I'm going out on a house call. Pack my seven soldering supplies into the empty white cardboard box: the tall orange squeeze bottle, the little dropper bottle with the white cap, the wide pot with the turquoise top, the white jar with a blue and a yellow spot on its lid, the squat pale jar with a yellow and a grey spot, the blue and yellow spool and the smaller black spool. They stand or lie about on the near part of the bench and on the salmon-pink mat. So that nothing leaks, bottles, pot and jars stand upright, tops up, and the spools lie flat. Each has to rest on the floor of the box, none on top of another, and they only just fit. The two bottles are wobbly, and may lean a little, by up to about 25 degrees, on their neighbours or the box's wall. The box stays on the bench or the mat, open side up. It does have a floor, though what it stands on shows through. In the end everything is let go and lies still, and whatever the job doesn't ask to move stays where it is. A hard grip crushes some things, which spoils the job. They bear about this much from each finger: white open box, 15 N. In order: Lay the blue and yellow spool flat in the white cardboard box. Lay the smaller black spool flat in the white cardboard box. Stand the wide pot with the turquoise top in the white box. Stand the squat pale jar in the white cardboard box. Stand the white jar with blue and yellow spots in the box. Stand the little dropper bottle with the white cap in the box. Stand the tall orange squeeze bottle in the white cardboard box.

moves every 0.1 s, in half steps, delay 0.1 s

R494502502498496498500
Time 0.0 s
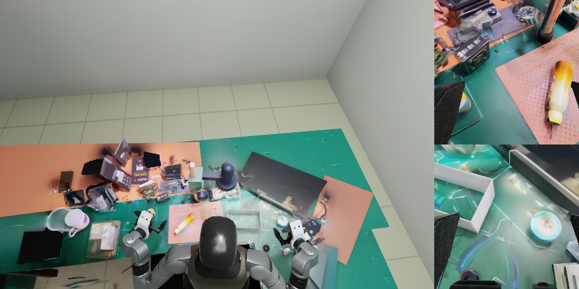C558 R578754313472562574595505531083e575744247 L443753322537558572590497456082e439750258

R486504504496492496500
R470510509490480490500
R458512513487470484500
R448516516483464483500
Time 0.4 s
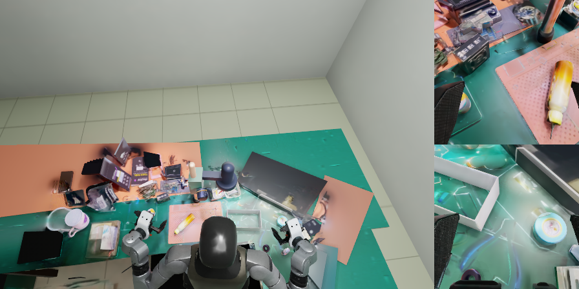C558 R575755314469565569592503538083e577743248 L443753322537558572590497456082e439750258

R444520514481464483500
R442520514481462483500
R442522512479462485500e536458547
R444522512479462485495e534454555
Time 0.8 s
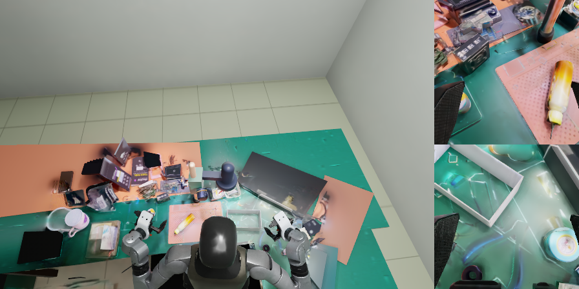C558 R566758317464576555582497557083e583738256 L443753322537558572590497456082e439750258

R442522510480464487495
R444522510480466487495
R446524506477466485500
R448528502475464483500e511436576
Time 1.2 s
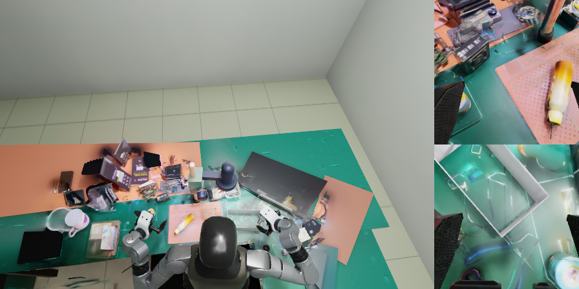C558 R556760320461584538566496575077e588730268 L443753322537558572590497456082e439750258

R450528500477464483500e504426574
R450528494480464487500
R452524496486464490500
R464524493490462488500
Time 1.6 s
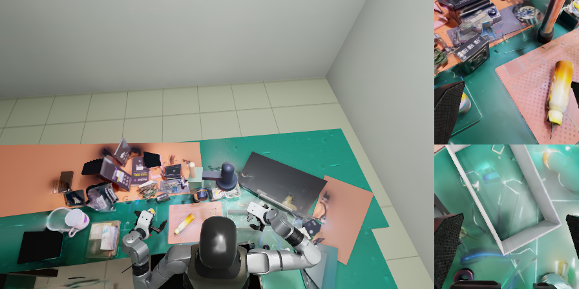C558 R547762322464591523545496589076e589721281 L443753322537558572590497456082e439750258

R474524493496462486500
R478520497501460484500
R472514503506456486500
R472510505506456486495
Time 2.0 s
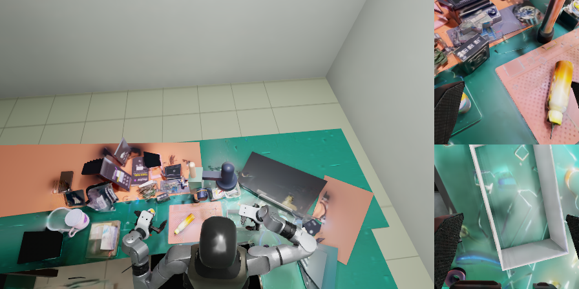C558 R541766321467594512523496597076e587721290 L443753322537558572590497456082e439750258

R472510505506458486495
R472510503508458488500
R470510505508456488500
R470508505508456488500
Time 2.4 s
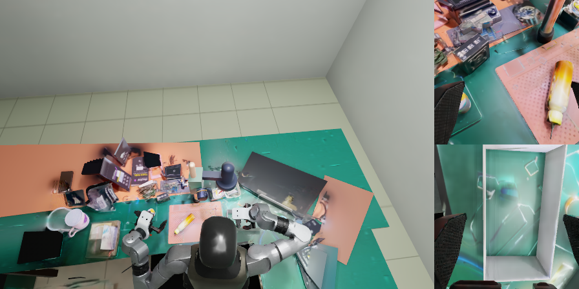C558 R536768321471596506497493600072e584721297 L443753322538558572590497456082e439750258

R468506507508454488500
R472506507508458486500
R472506509510456486500
R472506509510458488500
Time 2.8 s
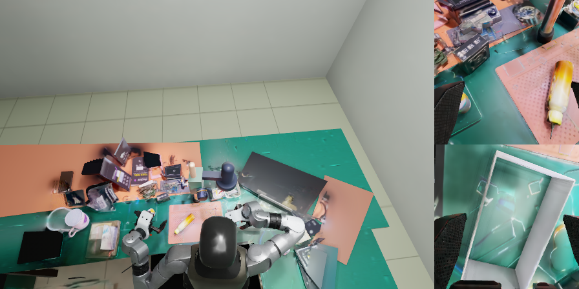C558 R530770321477597501469492595072e579721304 L443753322538558572590497456082e439750258

R470506507510456488500
R468504509510456488500
R468504509510456488500
R470504511510456488500
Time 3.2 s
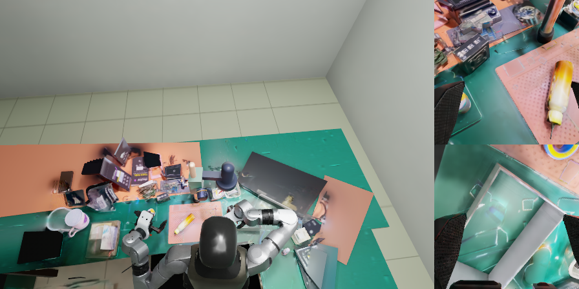C558 R525771321484599499445492583072e573720310 L443753322538558572590497456082e439750258

R470502511510456488495
R470502511510456488495
R468502511510456490500
R470502513512456490500
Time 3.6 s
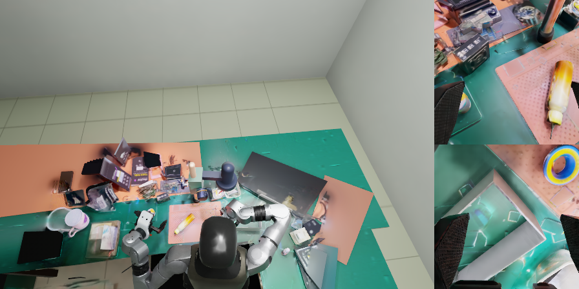C558 R520773321491600498425494565067e567719316 L443753322538558572590497456082e439750258

R468502513512456488500
R468504513512456488500
R470504513510456488500
R467512517512456492500
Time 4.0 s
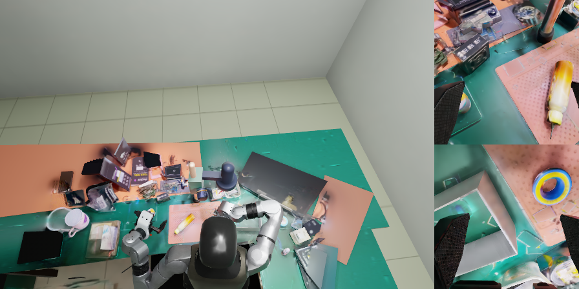C558 R515775322498600500410498543067e559719319 L443753322538558572590497456082e439750258

R461518521512456494500e450488514
R459528525512456496500e448494512
R459534529512460498500
R469530525510470500500
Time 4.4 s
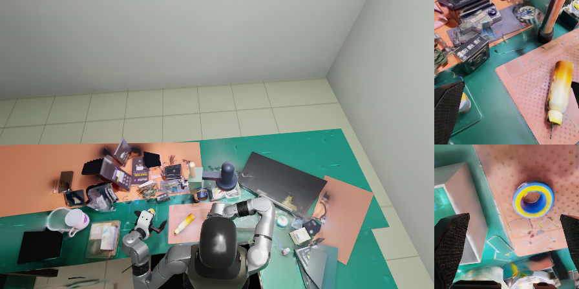C558 R509780324502600504402501519067e551719322 L443753322538558572590497456082e439750258

R477518521508480500500
R487504516506490500500
R490496512506494502500
R492494508506496502500
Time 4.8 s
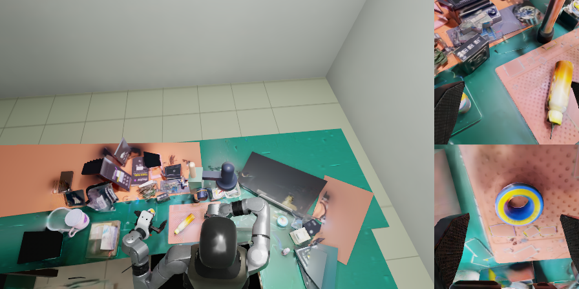C558 R506784326503600506400502508067e547721322 L443753322538558572590497456082e439750258

R492492508504498502500
R494492506
R492492506
R492492504
R494492504
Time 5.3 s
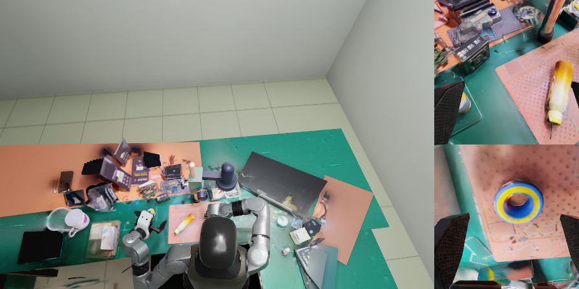C558 R506784326502600507400502508067e547720322 L443753322538558572590497456082e439750258

R496494504
hold
hold
hold
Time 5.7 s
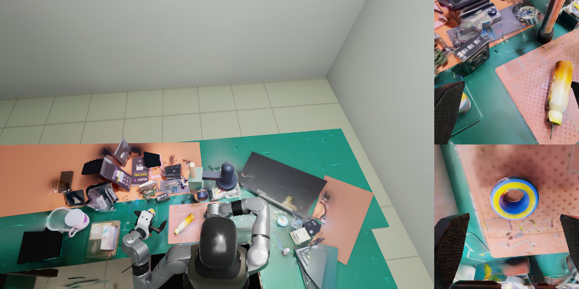C558 R505784327502600508400501507067e547720322 L443753322538558572590497456082e439750258

hold
R500508500
R500514500
R502520500
R504522500
R504520500
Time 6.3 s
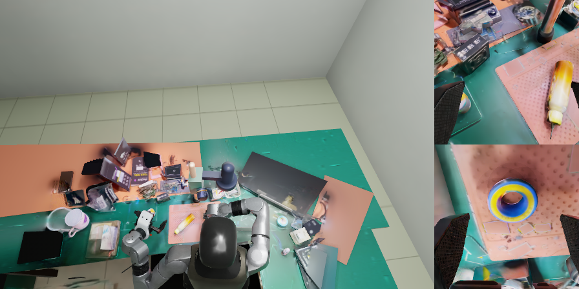C558 R504785327501600508400501507067e546721322 L443753322538558572590497456082e439750258

R504518500
R502516500
R502516500
R502516498
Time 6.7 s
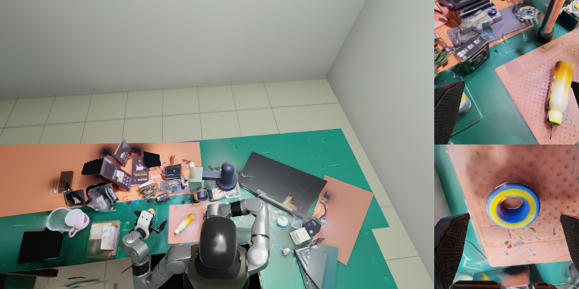C558 R504787327501600508400501507067e546722322 L443753322538558572590497456082e439750258

R504516498
R504516498
R504514500
R504514500
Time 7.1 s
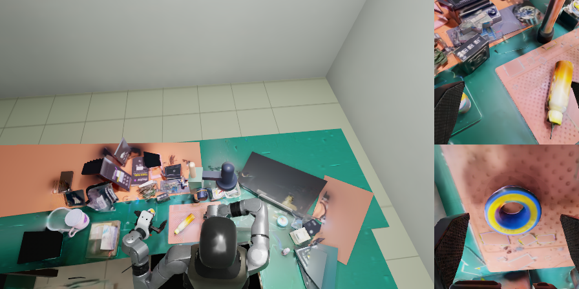C558 R504789327501600508400501507067e545723322 L443753322538558572590497456082e439750258

R504514498
R502512498
R504512498
R504514500
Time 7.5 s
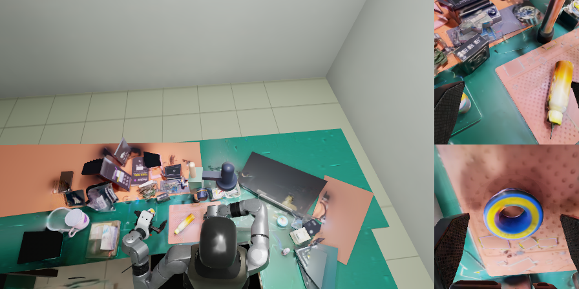C558 R504791327501600508400501507067e545724322 L443753322538558572590497456082e439750258

R504514498
R502510498
R504508498
R504506498500498500468
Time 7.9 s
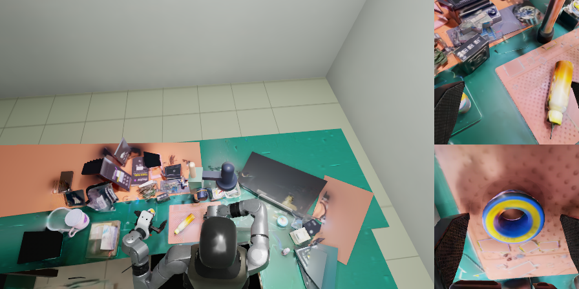C558 R504792327501600508400501507067e545725322 L443753322538558572590497456082e439750258

R504506498500498500468
R504506498500500498481
R504504498500500498492
R504504498500500498492
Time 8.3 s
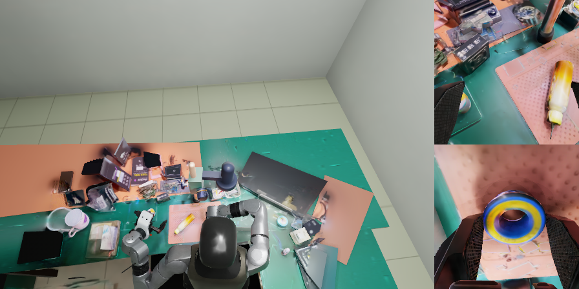C558 R504792327501600508400500507043e545725322 L443753322538558572590497456082e439750258

R504504498500500500492
R504504498
R502504498
R502504498
R504504498
R504504498
R504504498
R504504498
R504504498
R504494498
R504482496
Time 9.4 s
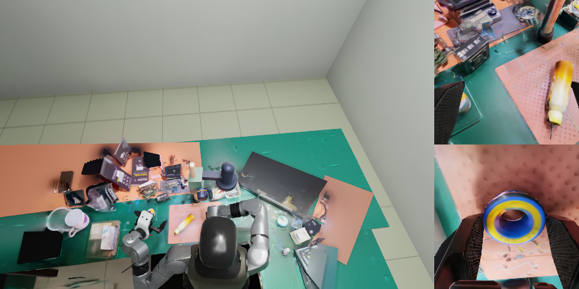C558 R504792327500600509400500506043e545725322 L443753322538558572590497456082e439750258

R506456492
R502430492
R516426487
R529432483
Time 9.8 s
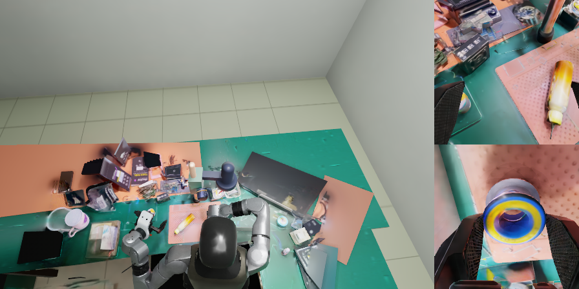C558 R506785327502600510400501507043e548721322 L443753322538558572590497456082e439750258

R553446484498498500490
R561456484
R584474487498494500490
R594488485498490502490
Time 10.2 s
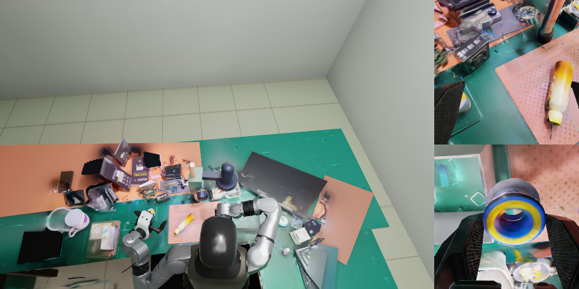C558 R517776326502600509400501508043e559714318 L443753322538558572590497456082e439750258

R606498488498490502490
R612504488498488500490
R598504489498488500490e570498428
R590504489498490500490e556500432
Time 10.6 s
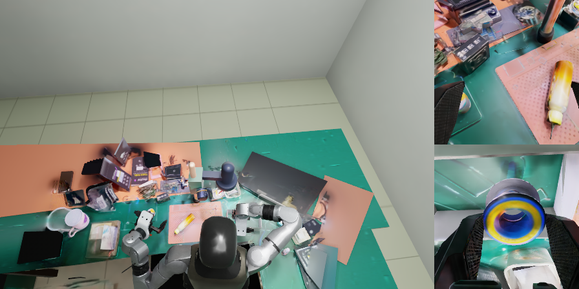C558 R537775325501600509400501507043e575710308 L443753322538558572590497456082e439750258

R558502494498490500490
R538496503502492500490
R516498501
R508500500
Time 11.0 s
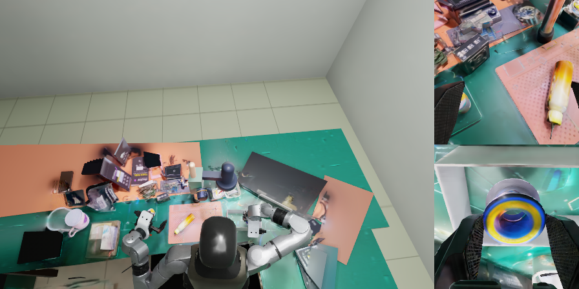C558 R547776323501600508400501502043e581710299 L443753322538558572590497456082e439750258

hold
hold
hold
hold
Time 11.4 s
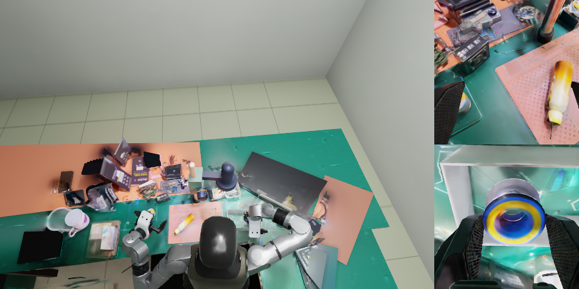C558 R548776323501600508400501502043e582710299 L443753322538558572590497456082e439750258

R500510500
R500522502500498500490
R500528504
R500530504
R502530502
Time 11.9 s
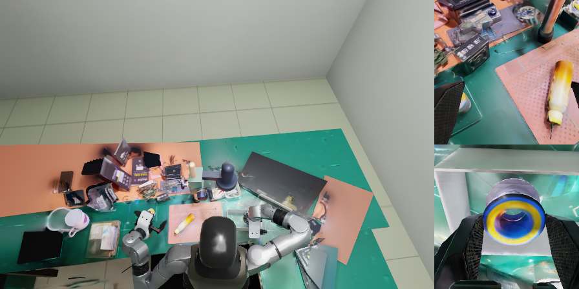C558 R548779323501600508400501500043e582711300 L443753322538558572590497456082e439750258

R500528502
R500526502
R500522502
R502520502
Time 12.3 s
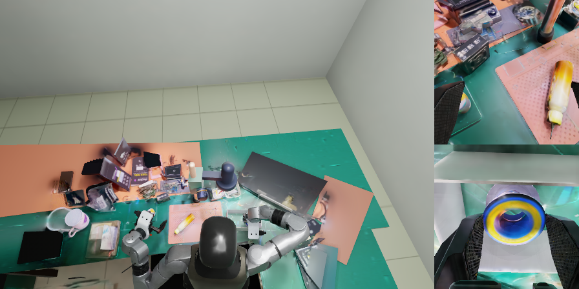C558 R548784323501600508400501500043e581714301 L443753322538558572590497456082e439750258

R502518502
R500518500
R500516500
R500514500
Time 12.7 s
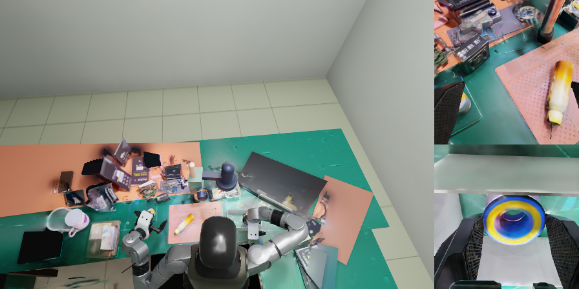C558 R548787323501600508400501501043e581716302 L443753322538558572590497456082e439750258

R500512500
R500512500
R500512500
R500512500
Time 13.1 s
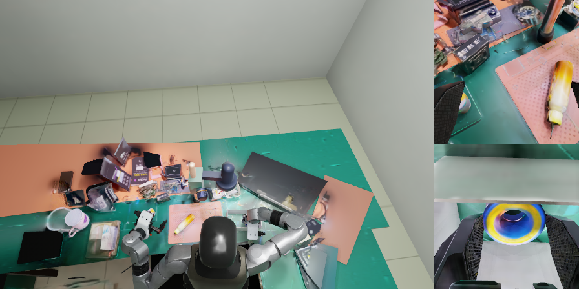C558 R548789323501600508400501501043e581717302 L443753322538558572590497456082e439750258

R502510500
R502508498
R504506494
R506506492
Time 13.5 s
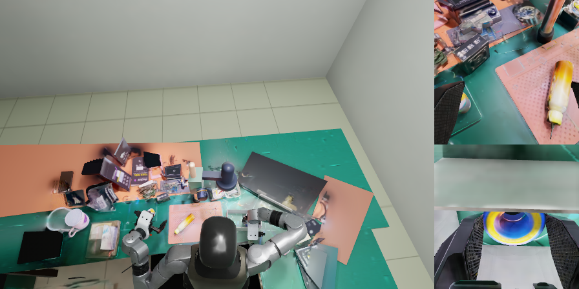C558 R548791323501600508400501501043e581718302 L443753322538558572590497456082e439750258

R506506490
R506506490
R504506490
R504504492
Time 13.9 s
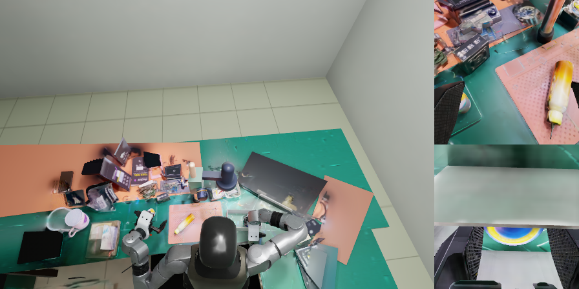C558 R549791322501600508400501501043e581718302 L443753322538558572590497456082e439750258

R502502494
R502502496
R500502496
R500502496
R500500496
hold
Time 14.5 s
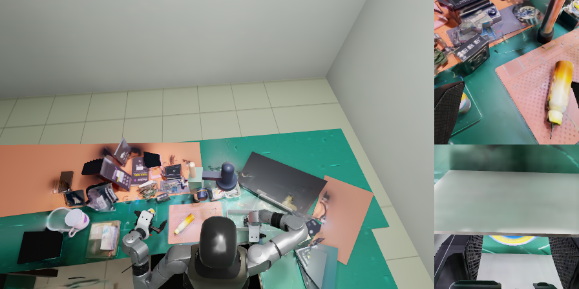C558 R550792322501600508400501501043e581718301 L443753322538558572590497456082e439750258

hold
hold
hold
R500500500500500500514
